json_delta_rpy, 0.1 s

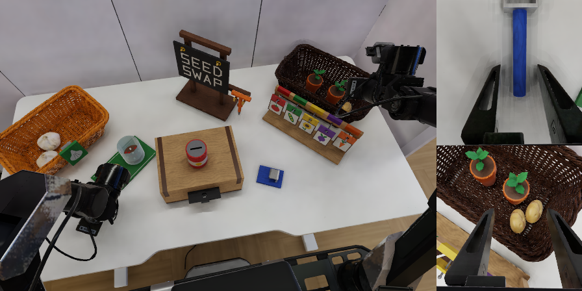R 447 -445 189, 72 -19 -67, -25 -97 1, 53. L 283 308 15, 22 45 -87, 90 -43 1, 37. Camera 45 7 757, 46 -9 -89, -18 -98 0

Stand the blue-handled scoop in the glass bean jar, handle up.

{"right": {"grip": 0.53}, "left": {"grip": 0.37}}
